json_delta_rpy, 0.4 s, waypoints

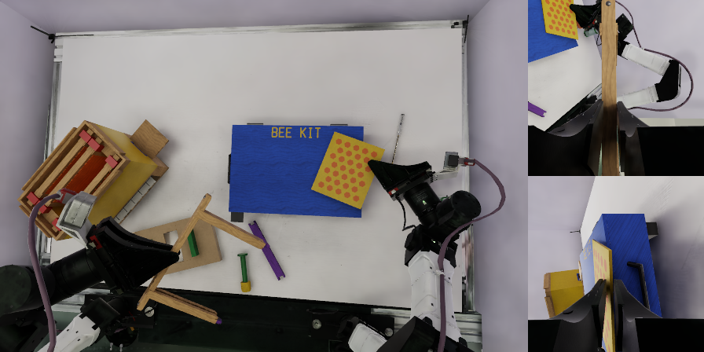R 399 -343 101, 82 49 -29, -14 -31 -94, 8. L 228 26 373, 47 -85 -25, -26 -40 88, 14. Camera 327 -194 896, 5 13 -99, 4 -99 -13

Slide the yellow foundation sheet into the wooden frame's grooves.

{"right": {"position": {"x": 2.1, "y": 2.3, "z": 16.2}, "rotation": {"roll": -0.8, "pitch": -0.1, "yaw": 0.0}, "grip": 0.00}, "left": {"position": {"x": -0.1, "y": -0.2, "z": -0.2}, "rotation": {"roll": -0.2, "pitch": -0.1, "yaw": -0.4}, "grip": 0.00}}
